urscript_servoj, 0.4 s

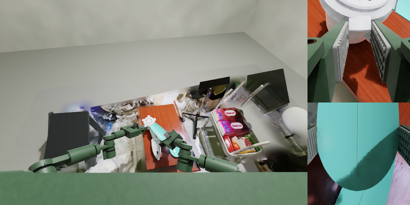R joints 115 -96 16 52 -5 -44 -145, 511 -83 97, 50 22 -84, 66 -73 21, 73. L joints -104 -96 144 -36 34 3 -64, 593 68 87, 52 -52 -67, -53 -82 22, 21. Torso joints 19. Base. Camera 114 2 1010, 62 -1 -79, 0 -100 0
servoj([2.0150, -1.6709, 0.2741, 0.9081, -0.0835, -0.7703, -2.5369]) # right
rq_move(37) # right
servoj([-1.8128, -1.6694, 2.5207, -0.6343, 0.5944, 0.0462, -1.1108]) # left
rq_move(191) # left
set_torso([0.019])
set_base([0.000, 0.000, 0.0000])

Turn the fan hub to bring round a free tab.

servoj([2.0152, -1.6627, 0.2760, 0.9202, -0.0771, -0.7600, -2.5442]) # right
rq_move(0) # right
servoj([-1.8111, -1.6712, 2.5210, -0.6321, 0.5971, 0.0422, -1.1057]) # left
rq_move(228) # left
